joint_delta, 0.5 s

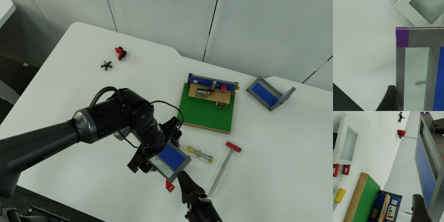R joints 58 97 -16 18 -60 -106, 231 -24 171, 68 67 -29, 10 32 94, 33. L joints -33 106 -76 -19 60 -89, 276 47 161, -10 -29 -95, 91 -42 4, 81. Camera 164 -1 733, 38 13 -92, 31 -95 0

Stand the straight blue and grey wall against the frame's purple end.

R480550441485498506501 L500500500500500500459
